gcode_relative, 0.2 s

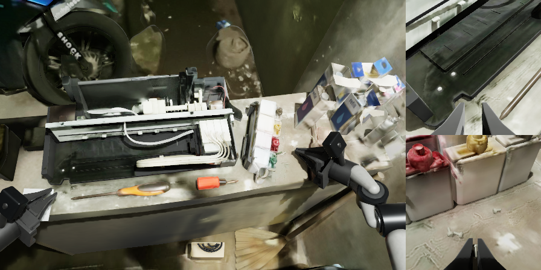R 508 -280 29, 64 63 -43, 72 -69 6, 3. L 417 303 58, 74 -54 -41, -64 -75 -16, 12. Camera 212 35 713, 46 -9 -88, -7 -100 7

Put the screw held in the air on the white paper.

T1 G91 G1 X-5.2 Y5.4 Z14.5 A0.4 B-4.3 C4.2 S0.0
T2 G91 G1 X2.7 Y-20.1 Z16.9 A-3.2 B2.3 C-3.2 S11.9
